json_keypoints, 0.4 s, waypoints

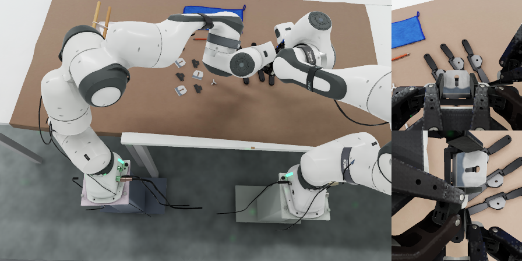R 372 -228 150, 17 18 -97, 92 -38 9, 24. L 410 -172 170, 63 -27 -73, -40 -92 0, 44. Camera -299 25 1114, 37 2 -93, 7 -100 1
{"right": {"points": [351.9, -249.6, 266.5, 352.1, -219.7, 148.3, 392.2, -236.5, 152.2]}, "left": {"points": [333.8, -139.7, 257.5, 397.0, -201.3, 170.1, 422.1, -142.8, 170.3]}}

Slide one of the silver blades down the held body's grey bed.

{"right": {"points": [351.5, -249.2, 265.8, 362.2, -223.8, 148.6, 381.1, -231.5, 150.5]}, "left": {"points": [332.7, -138.9, 259.5, 404.0, -181.6, 172.1, 413.2, -160.2, 172.3]}}
